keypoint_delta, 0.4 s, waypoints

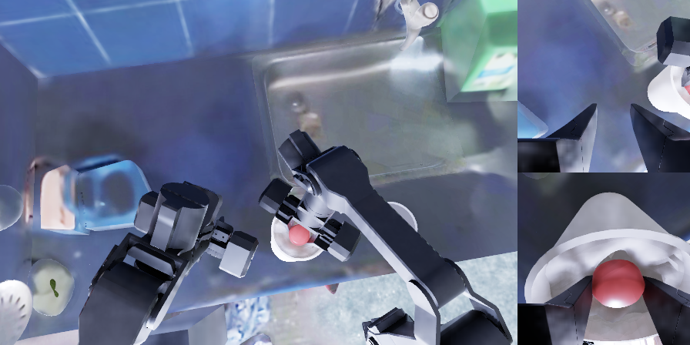R 81 697 89, -16 95 -26, 82 -2 -57, 36. L -78 593 102, 23 84 50, 91 0 -41, 28. Camera 812, 0 96 29, 100 0 0

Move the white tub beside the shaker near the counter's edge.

R500500500488501507513500490 L500500500496500501504500498
